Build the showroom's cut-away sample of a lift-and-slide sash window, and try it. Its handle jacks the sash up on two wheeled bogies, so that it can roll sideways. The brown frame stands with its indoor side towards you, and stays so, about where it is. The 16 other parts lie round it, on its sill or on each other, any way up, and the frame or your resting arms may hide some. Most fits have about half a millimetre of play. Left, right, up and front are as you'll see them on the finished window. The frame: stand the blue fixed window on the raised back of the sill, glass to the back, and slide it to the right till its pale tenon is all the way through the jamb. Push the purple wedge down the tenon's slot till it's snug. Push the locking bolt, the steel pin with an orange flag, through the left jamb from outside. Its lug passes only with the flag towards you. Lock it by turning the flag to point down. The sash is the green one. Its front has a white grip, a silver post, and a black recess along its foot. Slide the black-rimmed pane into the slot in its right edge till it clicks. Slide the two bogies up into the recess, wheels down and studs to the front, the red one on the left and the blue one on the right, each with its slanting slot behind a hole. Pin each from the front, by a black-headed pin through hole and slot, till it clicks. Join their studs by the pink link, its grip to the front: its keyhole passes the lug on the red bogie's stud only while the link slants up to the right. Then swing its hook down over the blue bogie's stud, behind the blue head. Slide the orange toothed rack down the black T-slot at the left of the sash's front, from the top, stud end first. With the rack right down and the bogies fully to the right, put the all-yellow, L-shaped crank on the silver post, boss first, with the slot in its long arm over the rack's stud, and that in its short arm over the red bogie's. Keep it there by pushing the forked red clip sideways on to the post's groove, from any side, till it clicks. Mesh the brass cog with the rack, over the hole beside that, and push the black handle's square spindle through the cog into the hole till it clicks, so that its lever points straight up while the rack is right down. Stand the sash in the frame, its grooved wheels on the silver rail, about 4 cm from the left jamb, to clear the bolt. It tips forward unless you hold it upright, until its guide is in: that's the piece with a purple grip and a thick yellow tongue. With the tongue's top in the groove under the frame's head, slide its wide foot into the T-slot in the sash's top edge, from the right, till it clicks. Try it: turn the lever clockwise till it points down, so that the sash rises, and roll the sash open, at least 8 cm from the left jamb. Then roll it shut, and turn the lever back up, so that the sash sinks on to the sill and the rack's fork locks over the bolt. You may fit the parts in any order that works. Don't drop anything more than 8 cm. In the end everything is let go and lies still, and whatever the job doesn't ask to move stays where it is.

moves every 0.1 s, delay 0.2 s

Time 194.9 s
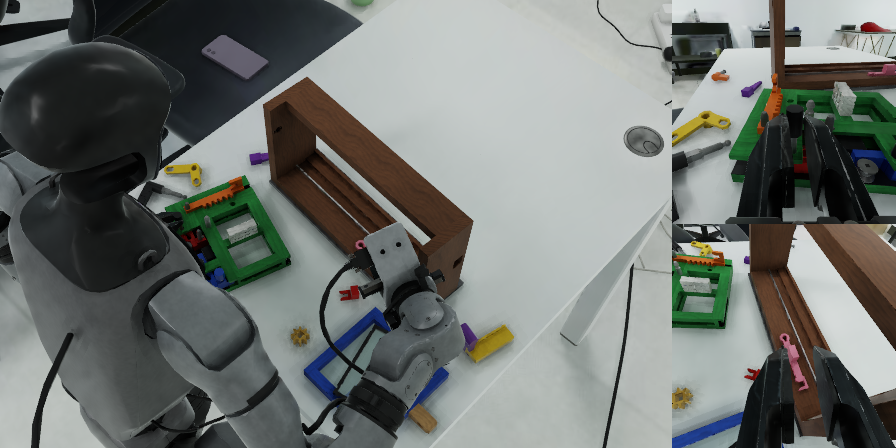C557 R514725390474547585591482538016e496708315 L444748419585497553553500415010e385715405

hold
hold
hold
hold
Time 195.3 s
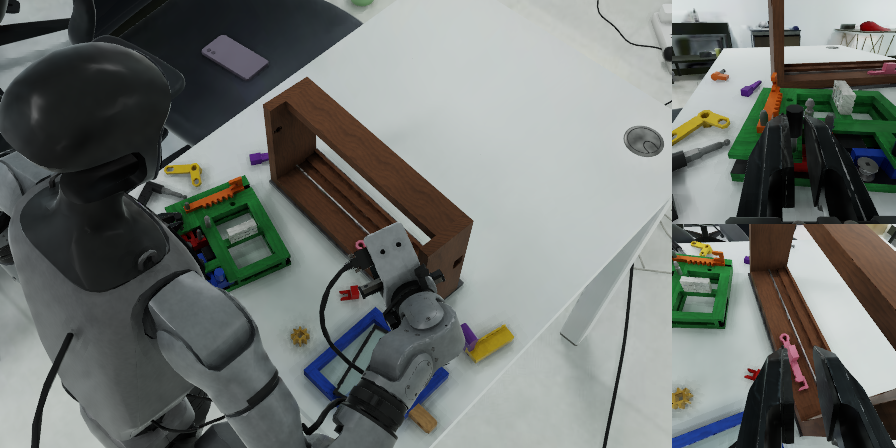C557 R514725390474547585591482538016e496708315 L444748419585497552552500415010e385716405

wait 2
L500502500
L500505500
L499509500
L499512500
L498512500500500503490
L496511499501500506490
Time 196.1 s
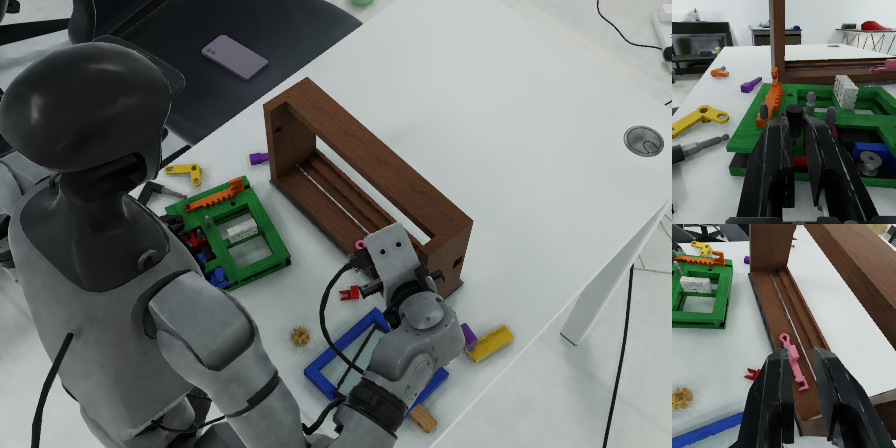C557 R514725390474547585591482538016e496708315 L444751419585497553553500415010e387717404

L496507499501500505490
L496508499502500504490
L494511498503500505490
L494511498503500505490
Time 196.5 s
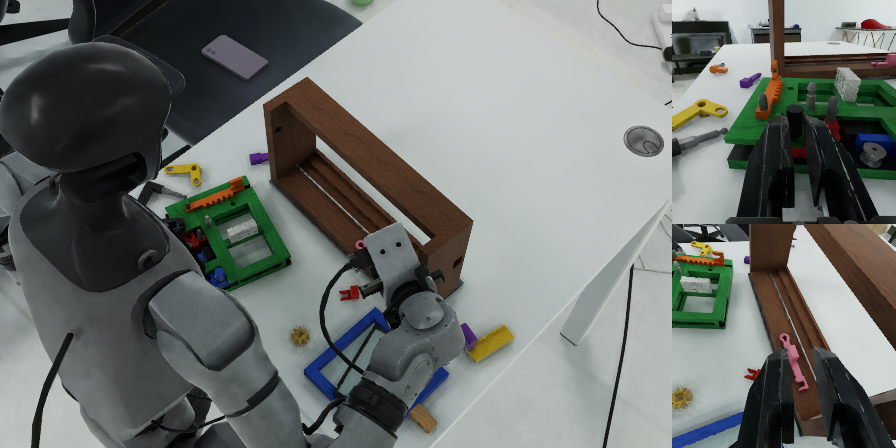C557 R514725390474547585591482538016e496708315 L445752419585497553553500415010e388718404

L494511499500500506490
L494511499497500506490
L495511499497499509490
L496511500498499512490
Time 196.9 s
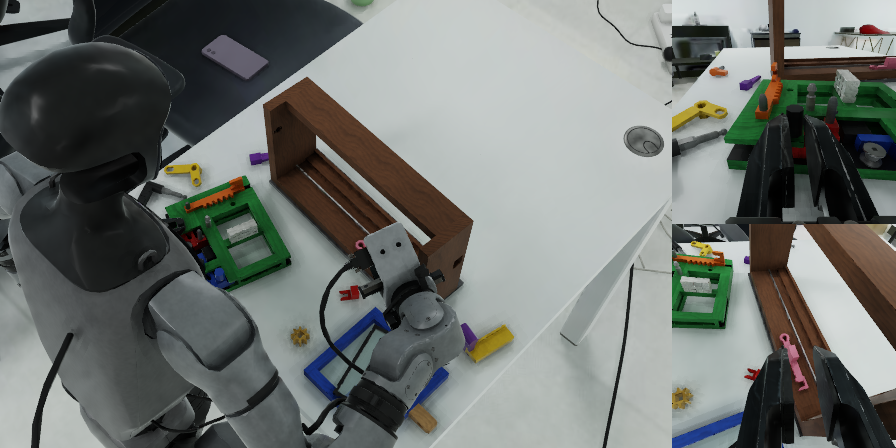C557 R514725390474547585591482538016e496708315 L444752419585495552552500415010e389719403

L496511498502499511490
L496511497505499509490
L495511498504499506490
L495511498502500505490
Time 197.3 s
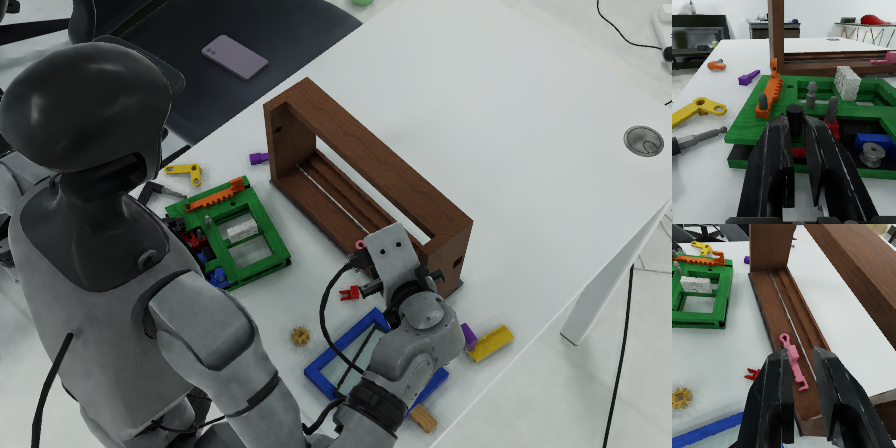C557 R514725390474547585591482538016e496708315 L445752420585500553553500415010e387717405

L495511499501500505491
L495511499501500506490
L495511499501500507490
L495511499501500507490
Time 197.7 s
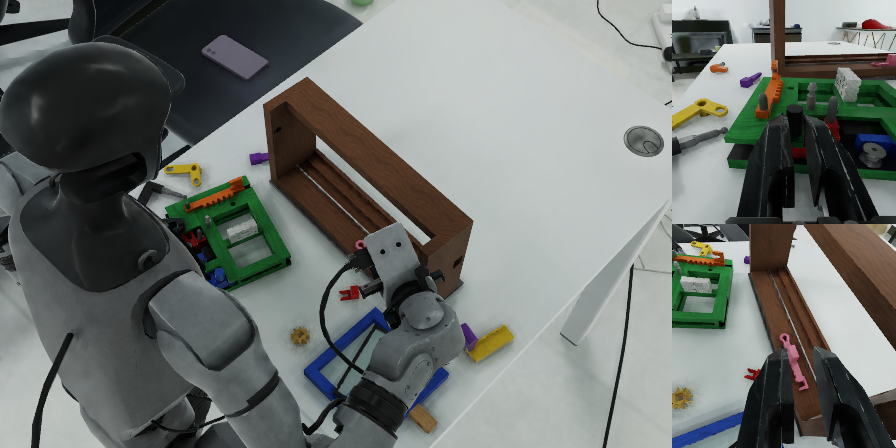C557 R514725390474547585591482538016e496708315 L445752419585497553553500415010e388718404

L495511499501500507490
L495511499501500507490
L495511499502500507490
L495511499502499507490
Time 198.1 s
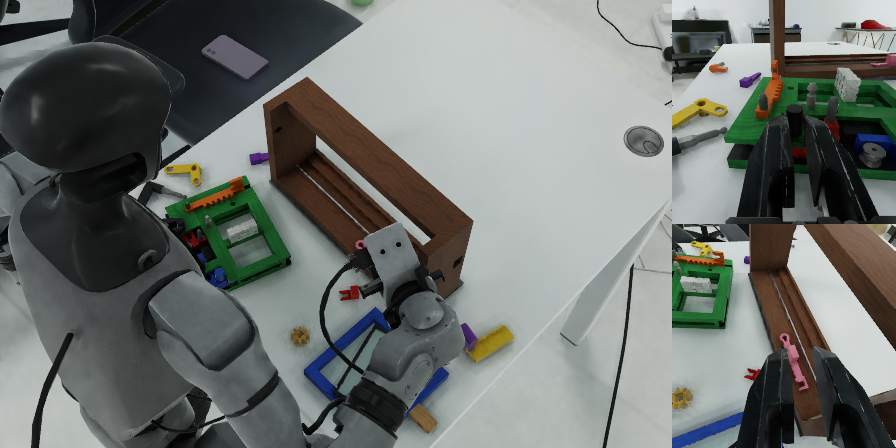C557 R514725390474547585591482538016e496708315 L445752419585497553553500415010e388718404

L495511498502499507490
L495511498501500507490
L495511498501500507490
L495511499501500507490
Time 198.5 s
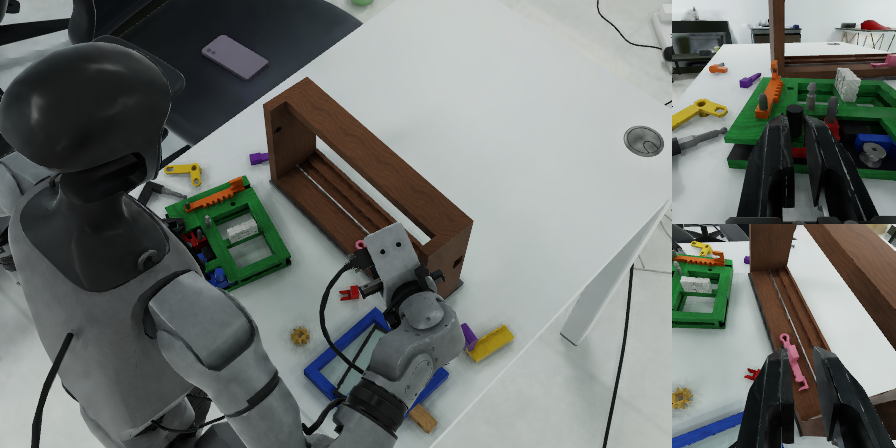C557 R514725390474547585591482538016e496708315 L445752419585497553553500415010e388718404

L495511499501499507490
L495511499501499507490
L495511499501500507490
L498504500501500503490
L501498501500500499490
L500498500500500499519
L500499500500500500519
L500499500500500500514
hold
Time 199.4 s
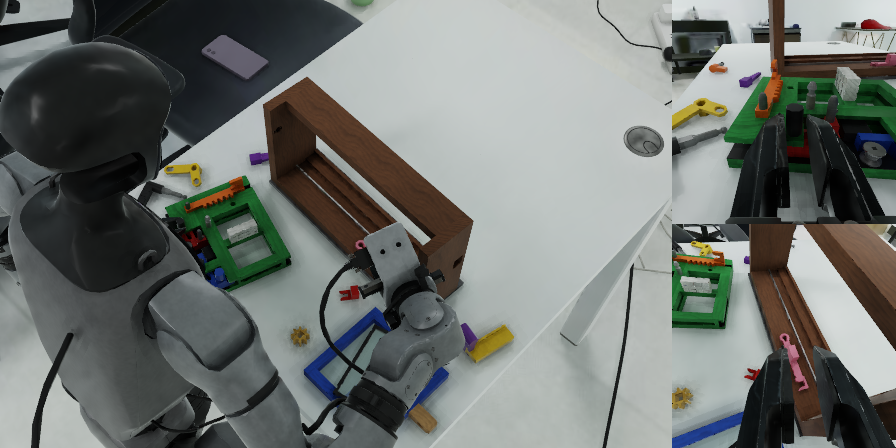C557 R514725390474547585591482538016e496708315 L445752419585497553553500415020e388718404

hold
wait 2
L494500496
L489501493
L490500494
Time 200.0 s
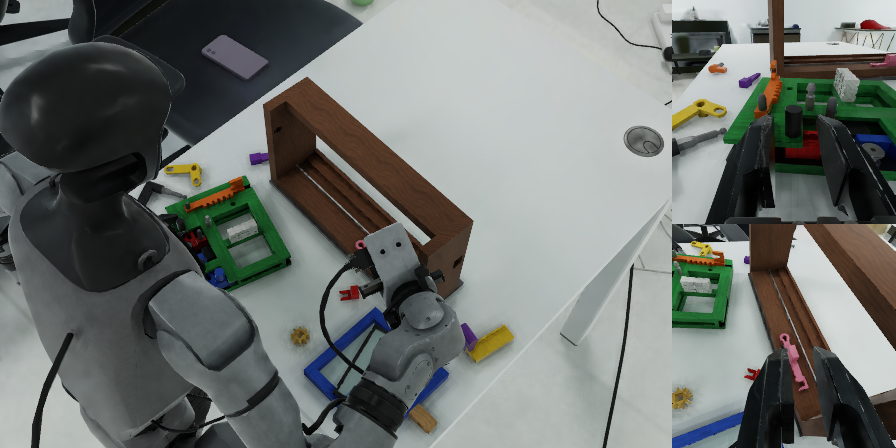C557 R514725390474547585591482538016e496708315 L444752419585498553553500415028e388718404

L492499495
L493499495
L493500495
L493500495
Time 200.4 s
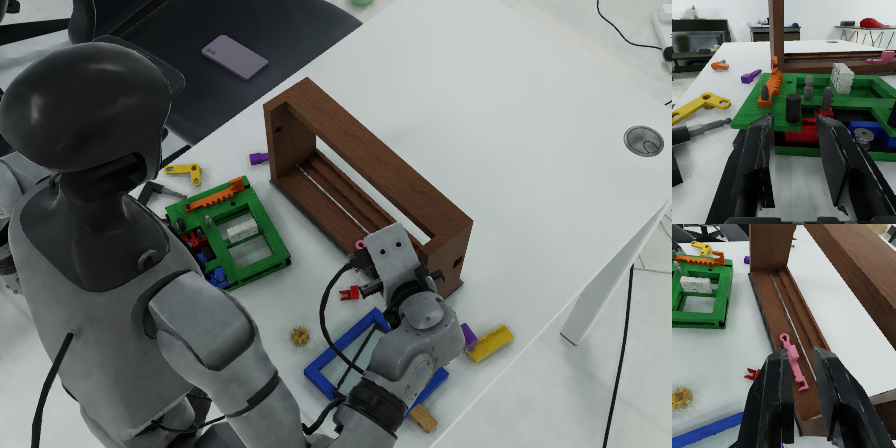C557 R514725390474547585591482538016e496708315 L441752417585498552552500415028e386718402

L493500495
L493500495
L495500496
L497500498
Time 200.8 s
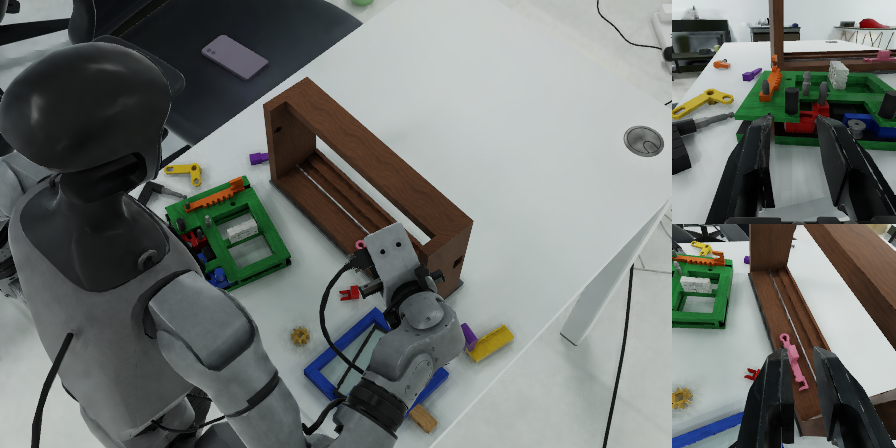C557 R514725390474547585591482538016e496708315 L438752416585498552552500415028e386718400

hold
hold
hold
R497495497500500500526
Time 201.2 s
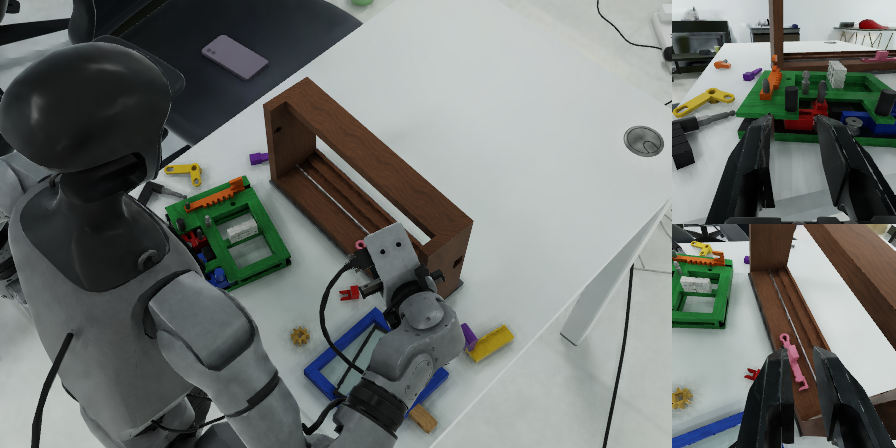C557 R514725390474547585591482538016e496708315 L438752415585497552552500415028e385718399

R494490493500500500526
R492487492499498497514
R492486493499496495500
R493490495498494493500
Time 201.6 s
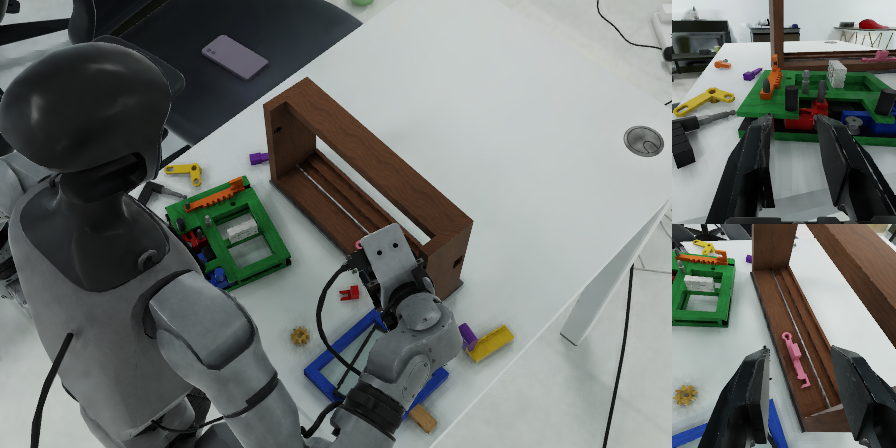C557 R513725389474548584591482538040e495708314 L437752415585497552552500415028e385718399

R493492495498494493500
R493494495497492490500
R493495495496491488500
R494497495495489485500
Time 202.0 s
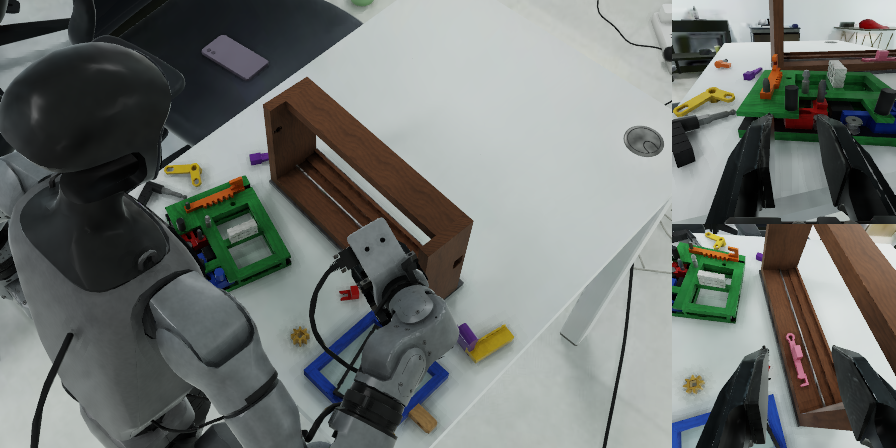C557 R510720387473552581586475545041e496704312 L437752415585497552552500415028e385718399

R494497496495488484500
R494499498495487482500
R494501499495487483500
R495503499494487482500
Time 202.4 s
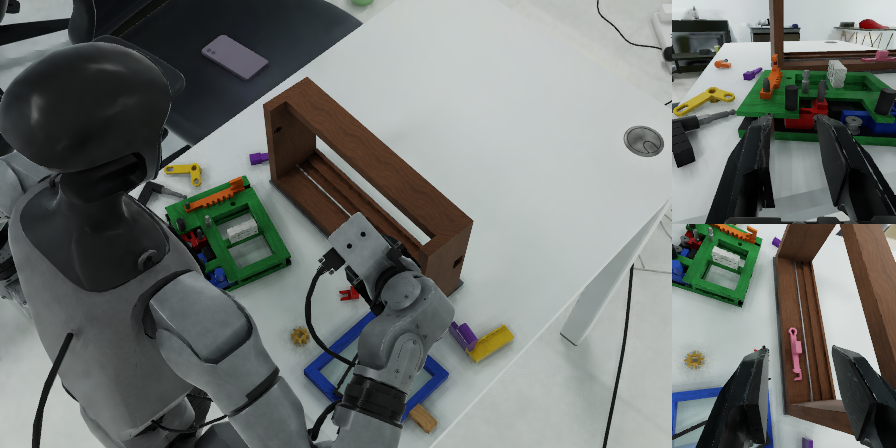C557 R508718386472562574573464558041e499700311 L437752415585497552552500415028e385718399

R495504499494487482500
R496506500494486482500
R497507501494487483500
R498508501493487483500
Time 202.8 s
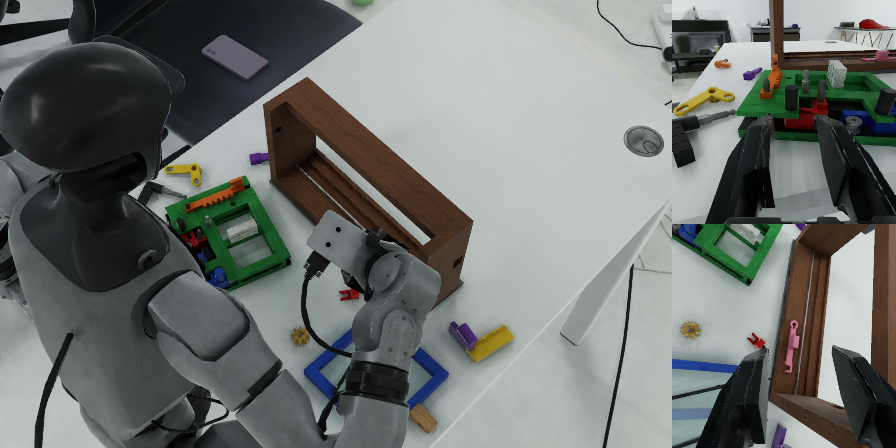C557 R506719387476572565553454571041e502696313 L437752415585497552552500415028e385718399

R498509501493487483500
R499509501493487482500
R499510501493487482500
R500511501494488482500
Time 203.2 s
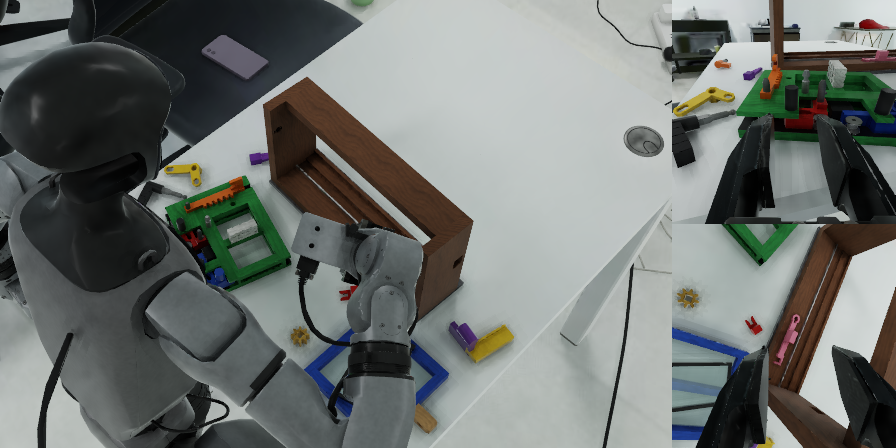C557 R505720388482581555530451582041e506693316 L437752415585497552552500415028e385718399

R501512502494488482500
R502513502493488482500
R502513503493487482500
R502514504493488483500
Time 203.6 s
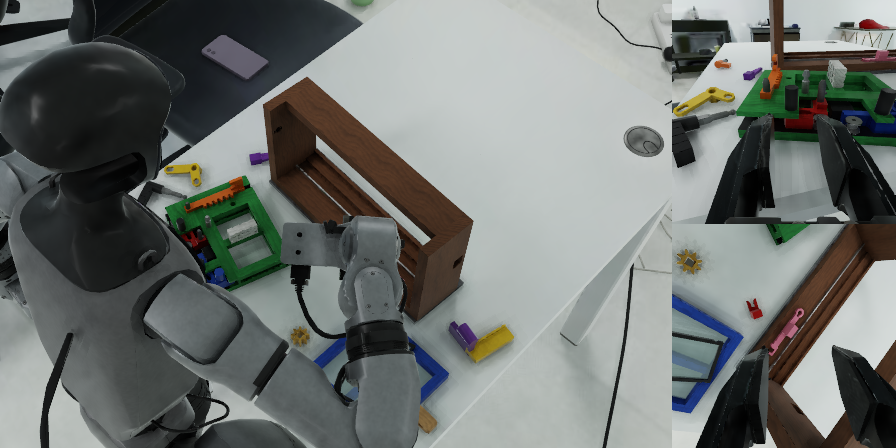C557 R504722389492588547505453588041e509691320 L437752415585497552552500415028e385718399

R502514504493488482500
R503514505493488482500
R504515505493487481500
R505516506494487481500e505498518
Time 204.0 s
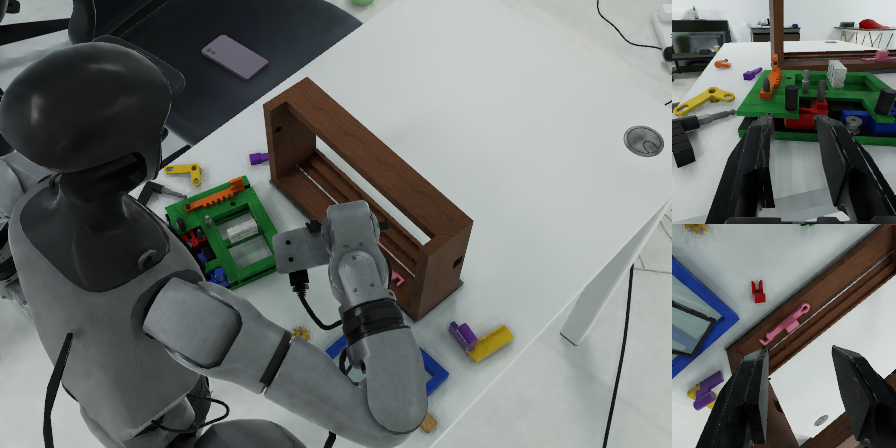C557 R504726392504592540481462590041e511692327 L437752415585497552552500415028e385718399

R506516507494488481500e504497518
R507518507494488482500
R507520508493488482500
R509521510493487481500
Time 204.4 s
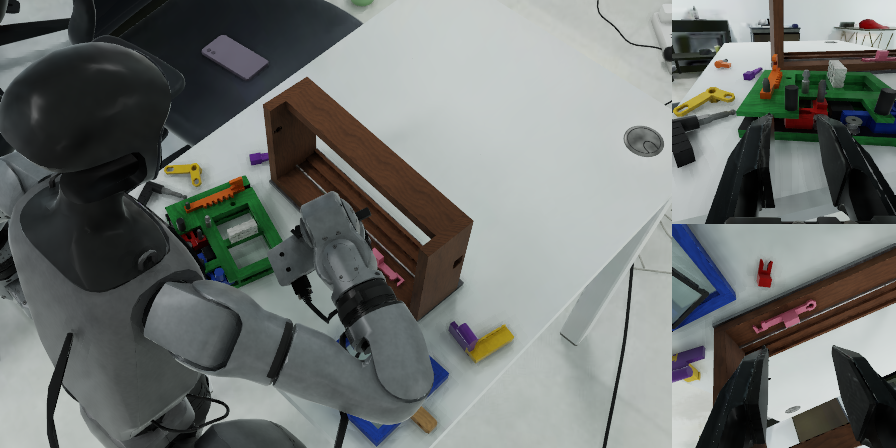C557 R505731394518592535459475588041e513692333 L437752415585497552552500415028e385718399

R511520512494488481500
R510514507496492486500
R510511506498496491500e501496510
R508510507499497494500e502494509
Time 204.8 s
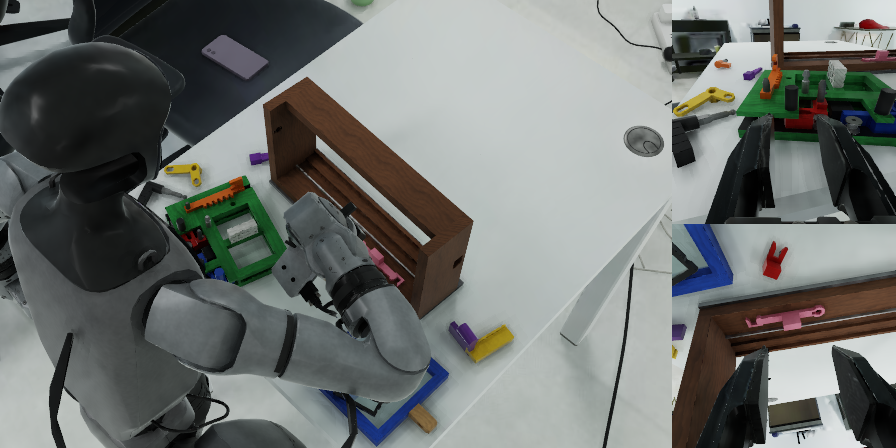C557 R506738398531590532442491581041e513694340 L437752415585497552552500415028e385718399

R508511508499498495500
R507510506499499496500
R506507507500498497500
R505504506500498497500
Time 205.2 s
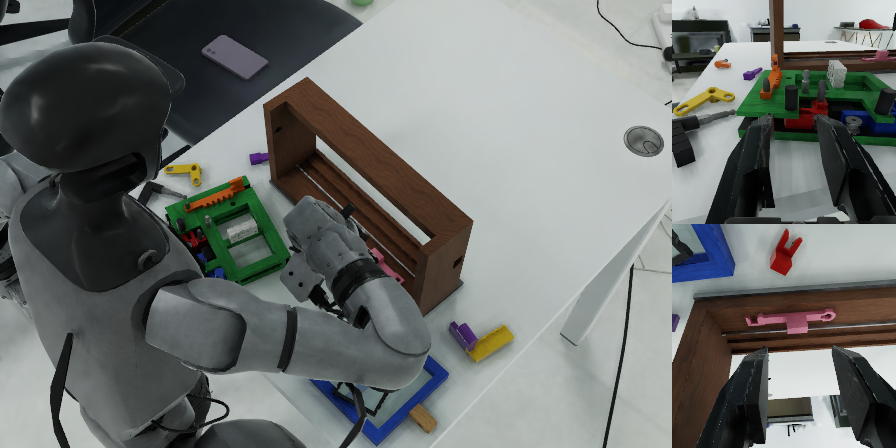C557 R509741400536588531439498579041e514694343 L437752415585497552552500415028e385718399

R505503506500498497500
R504503506500499497500
R504503506501499497500
R504502506501499497500
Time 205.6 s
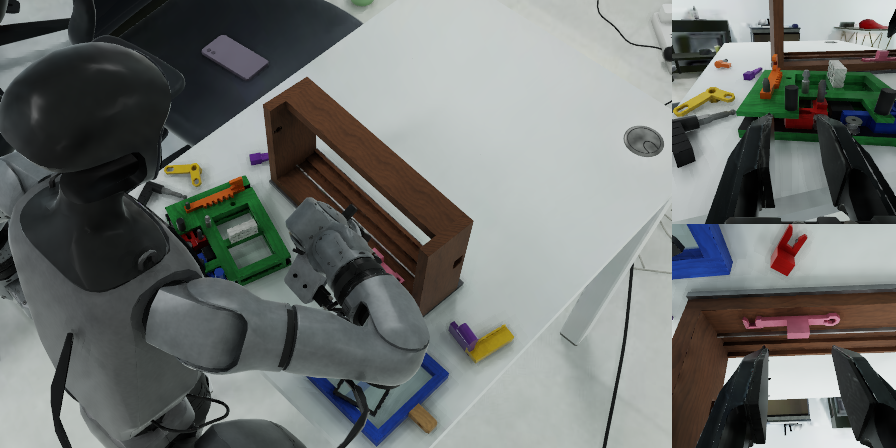C557 R510744401537588530437500578041e513694344 L437752415585497552552500415028e385718399

R504501505
R503500504
R502498504e501495504
R502498503e502494503
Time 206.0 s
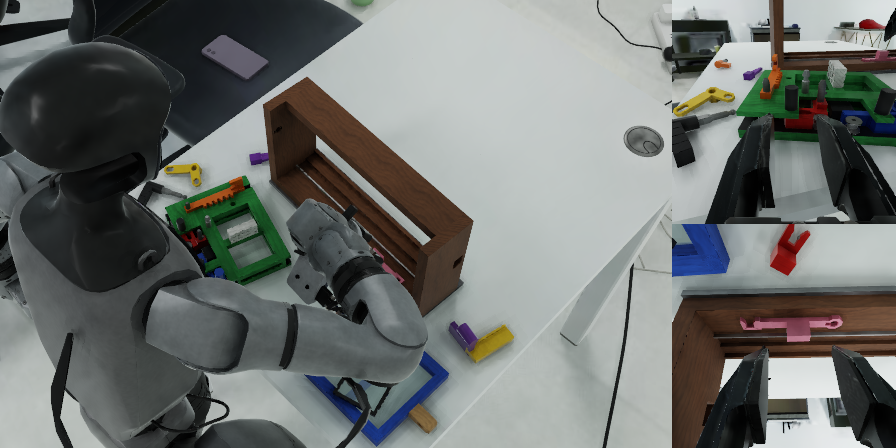C557 R511745401538587530437501577041e513695345 L437752415585497552552500415028e385718399

R501499502
hold
R500499502
R500499502
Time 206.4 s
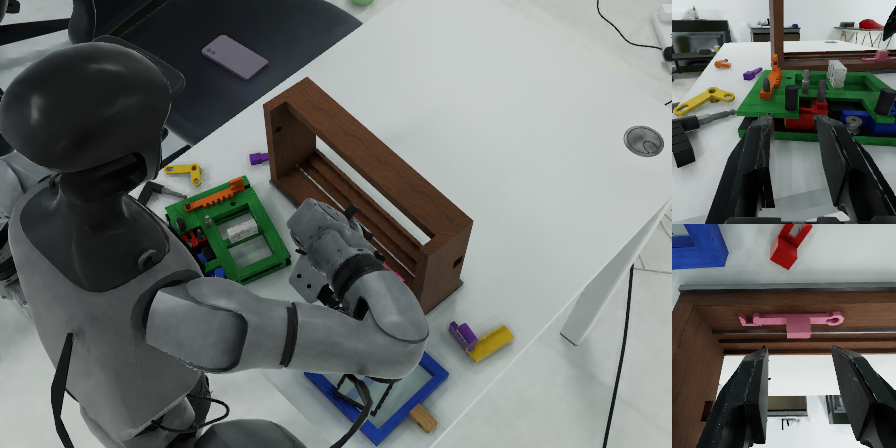C557 R511745402540586531436502577041e513694346 L437752415585497552552500415028e385718399

hold
hold
hold
R503507503
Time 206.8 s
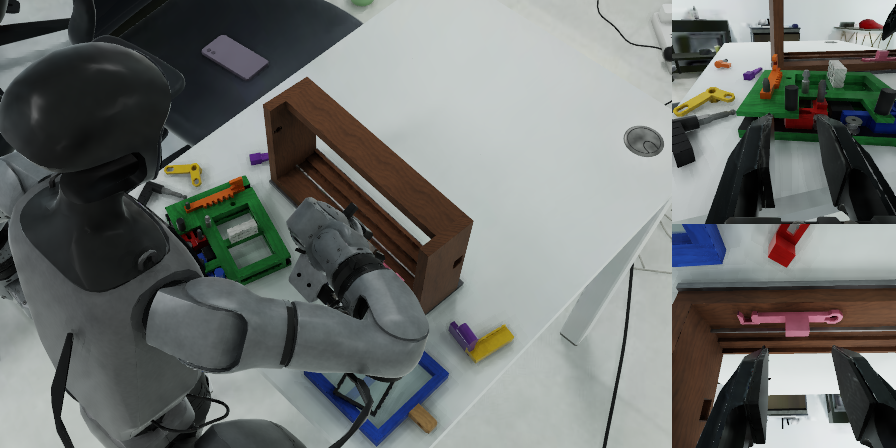C557 R511745402540586531436501577041e513694346 L437752415585497552552500415028e385718399

R505513505
R507515505
R508513504
R507512502
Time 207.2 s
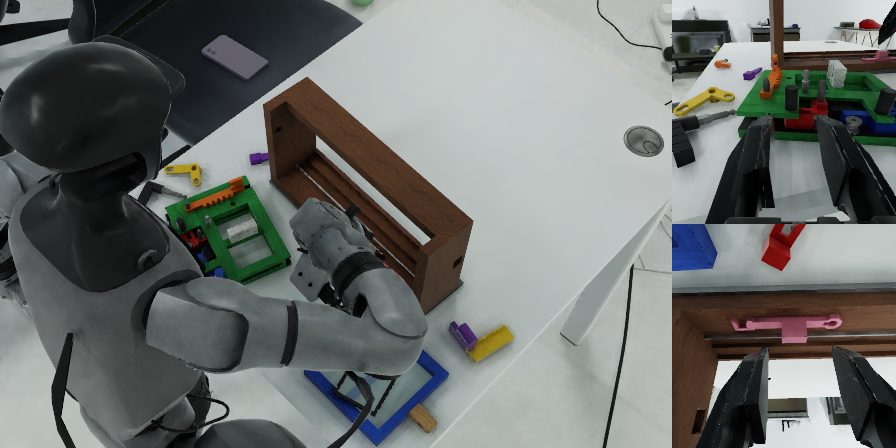C557 R512747404539587531437500577041e513695347 L437752415585497552552500415028e385718399

R505510501
R504509501
R503506500
R503505500
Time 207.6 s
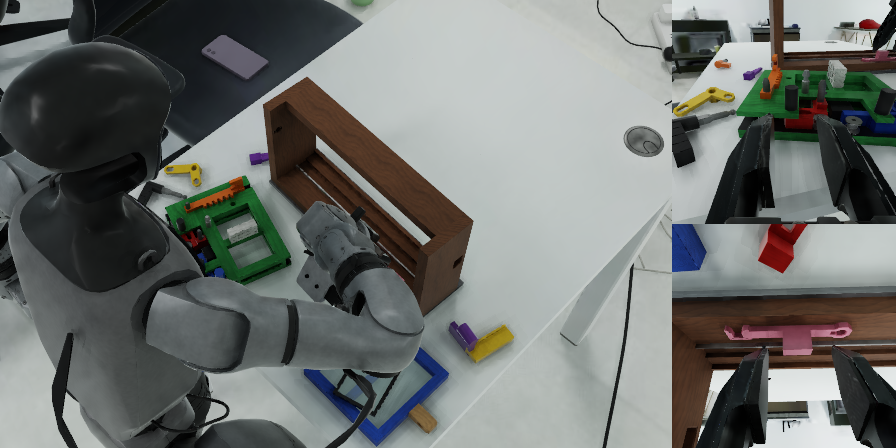C557 R514751405539587531437501577041e513696348 L437752415585497552552500415028e385718399

R502505500
R503506500
R502505500
R502505499
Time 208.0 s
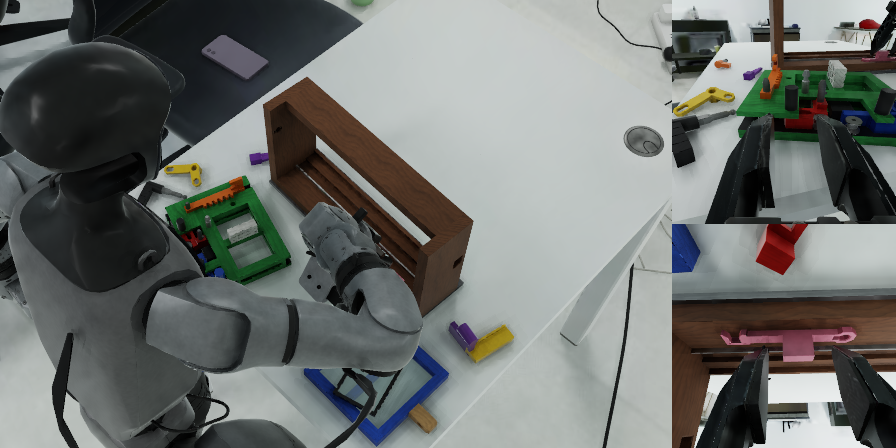C557 R514752406539587531437501577041e512696349 L437752415585497552552500415028e385718399

R501504499
R501503499
R501502499
R501502499499499500460
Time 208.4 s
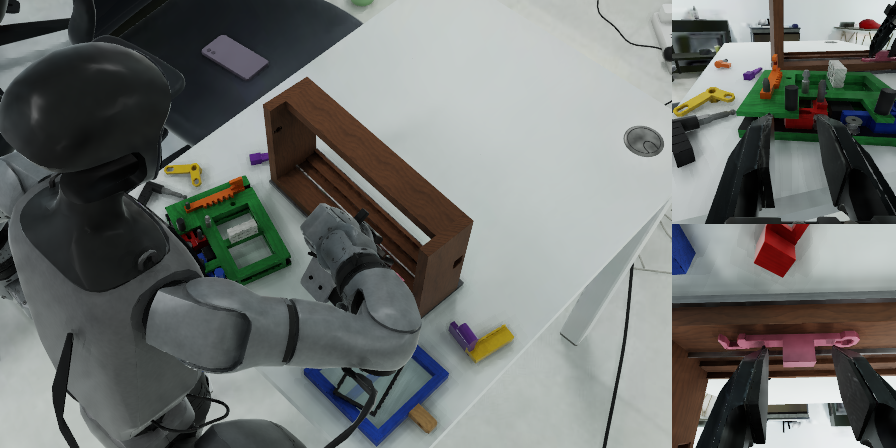C557 R515753406539587531437501577041e512697349 L437752415585497552552500415028e385718399

R501502499499499500460
R500501499500500500474
R500501499500500500481
R500501499500500500481
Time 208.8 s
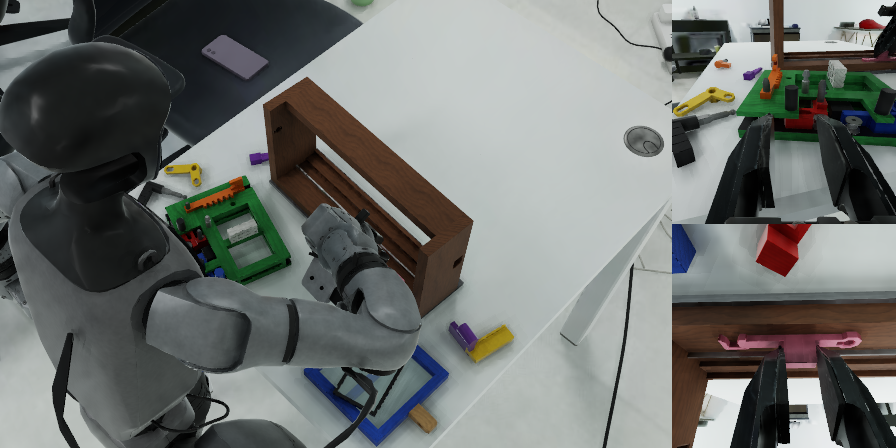C557 R515753406539587531436501577019e512697349 L437752415585497552552500415028e385718399

R500501499500500500481
hold
hold
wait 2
R499490499
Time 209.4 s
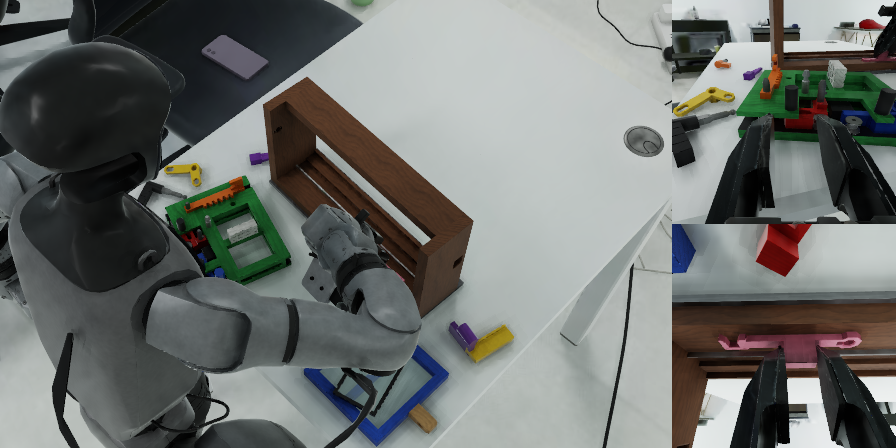C557 R515753406539586531436501577019e512697349 L437752415585497552552500415028e385718399

R499479499
R489470492
R480464487
R471468483502498501490
R468474481501497501490
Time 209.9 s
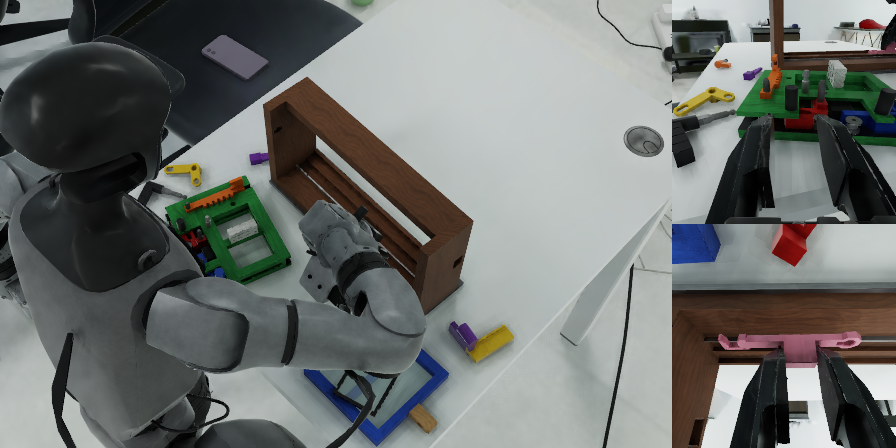C557 R514748403540587530436502577019e513695347 L437752415585497552552500415028e385718399

R471480484
R470486484501498500490
R467491483501497500490
R468494485502497499490
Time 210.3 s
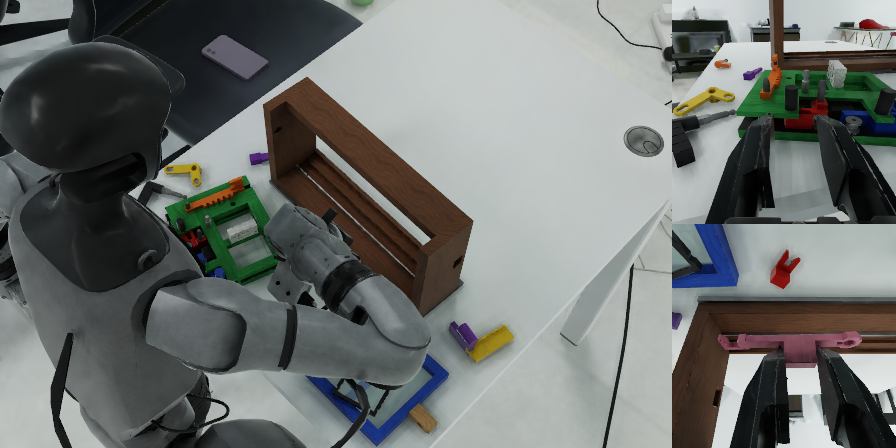C557 R503740397538587531434502575019e514693344 L437752415585497552552500415028e385718399

R470505489502496499490e499493527
R471517491500496500490
R473524489498497501490
R488523495e492500527
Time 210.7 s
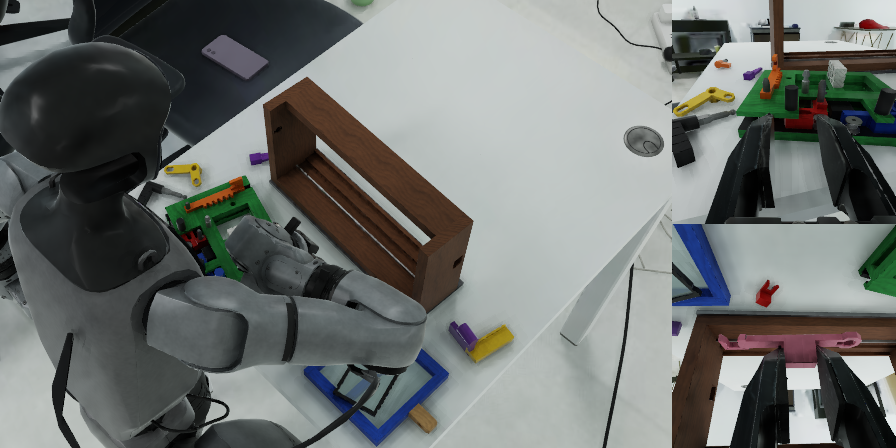C557 R492739393537586535431500572019e513694349 L437752415585497552552500415028e385718399

R500521500
R504520502499500498490
R502515504
R501510503
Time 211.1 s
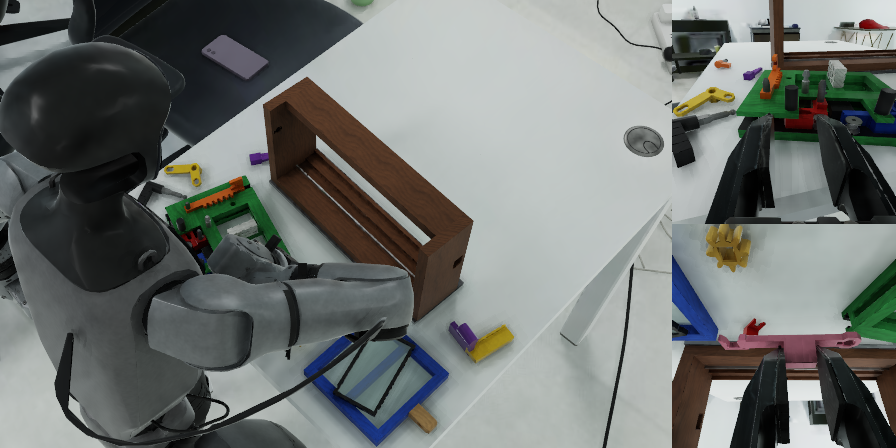C557 R487747393536586535430501571019e511695358 L437752415585497552552500415028e385718399

R502508503
R502507502
R502507501e499495507
R501506501e499494508
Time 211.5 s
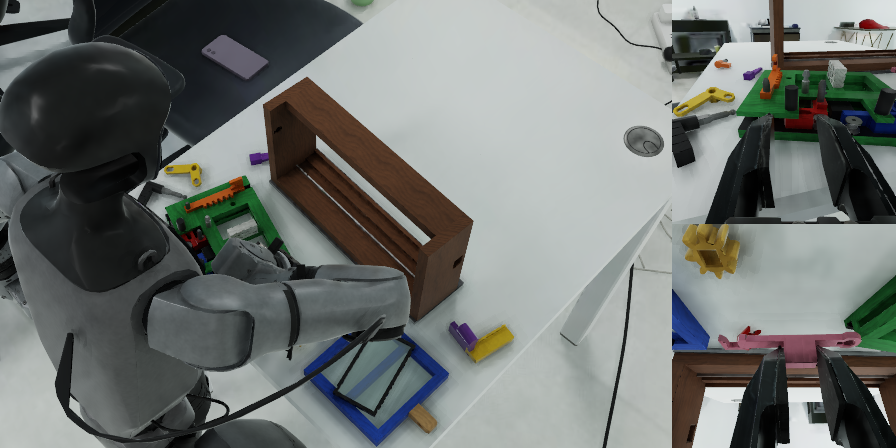C557 R488751395537586536429501571019e510696359 L437752415585497552552500415028e385718399

R502505501
R503505501
R503504502
R502503501
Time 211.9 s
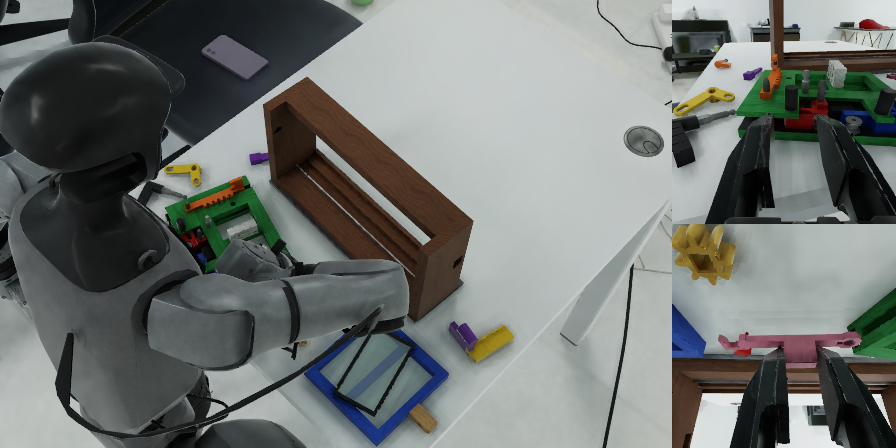C557 R488753395536586535429501571019e510695360 L437752415585497552552500415028e385718399

hold
hold
hold
hold
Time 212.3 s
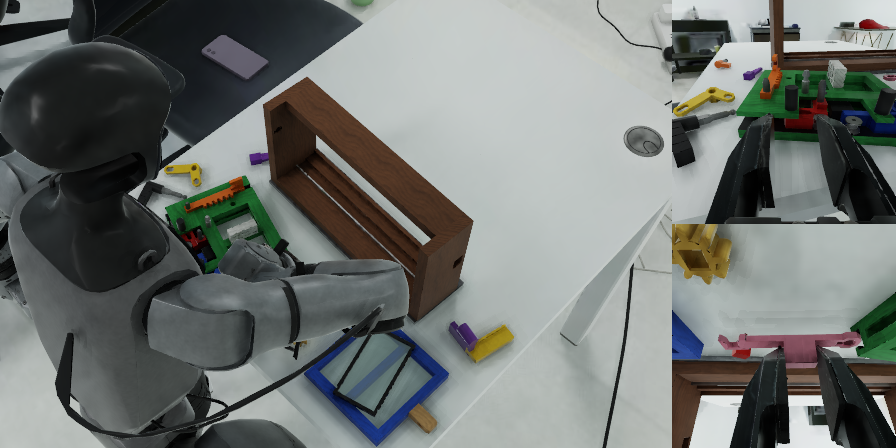C557 R489754396536586535429501571019e509695360 L437752415585497552552500415028e385718399

hold
hold
hold
R499504501
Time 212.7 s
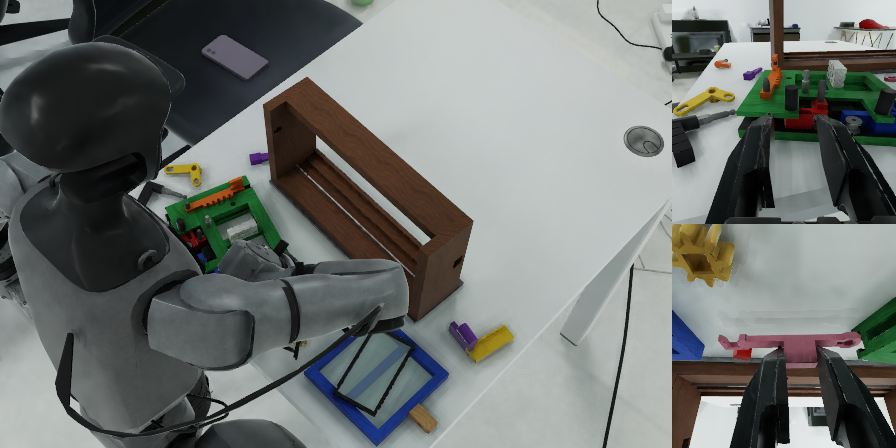C557 R489754396536586535429501570019e509695360 L437752415585497552552500415028e385718399

R499507501
R501509500
R501509499
R501507500
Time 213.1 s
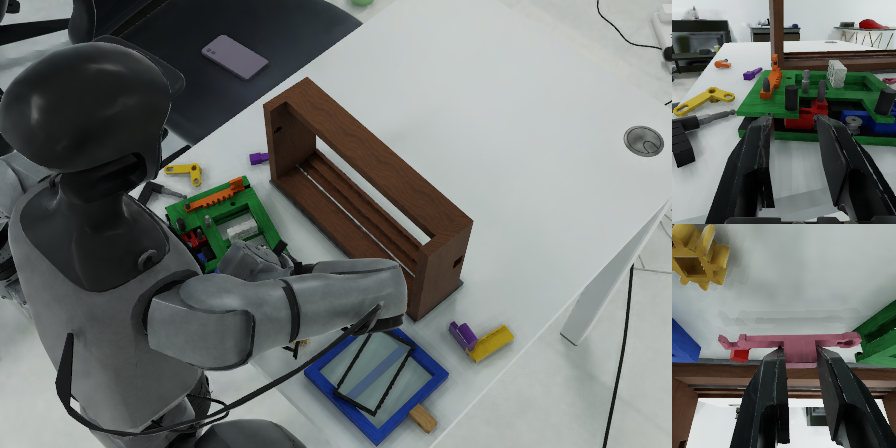C557 R489755396536586535429502570019e509696361 L437752415585497552552500415028e385718399

R500506500
R500506500
R500505499
R500504500
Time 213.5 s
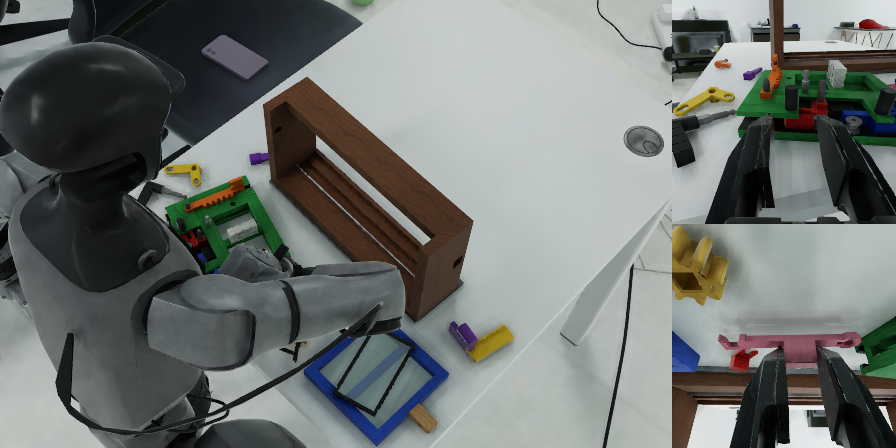C557 R489757396537586535429502570019e508697361 L437752415585497552552500415028e385718399

R500504500e499499504
R500503501e499498504
R501502500
R502501499
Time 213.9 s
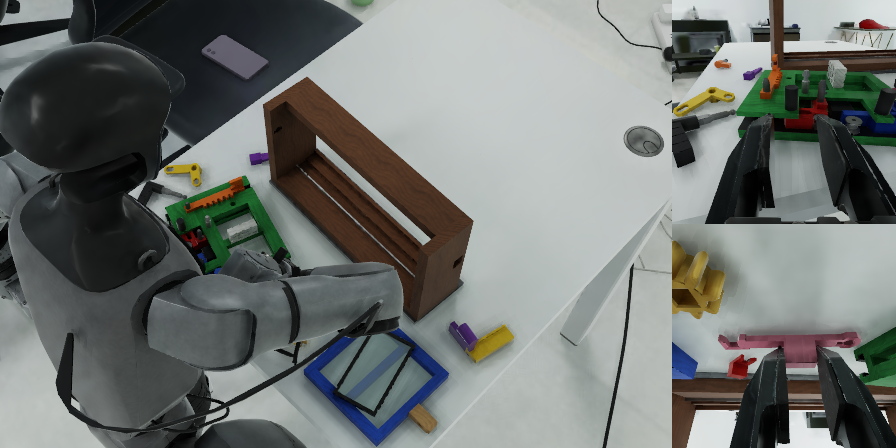C557 R488759396536586535428502570019e508698361 L437752415585497552552500415028e385718399

hold
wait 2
R501500500500500500514
R501500500500500500511
R499494497500500500508
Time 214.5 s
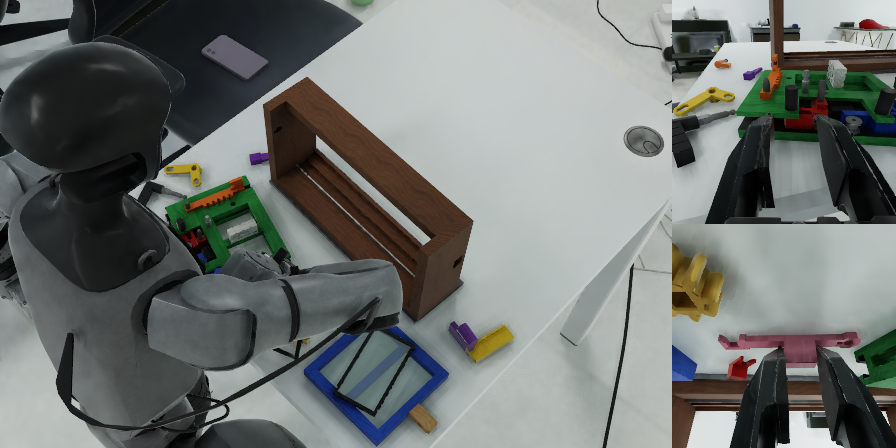C557 R488759396536586535429501570020e508698362 L437752415585497552552500415028e385718399

R496488495
R492481492
R490477491
R492483494
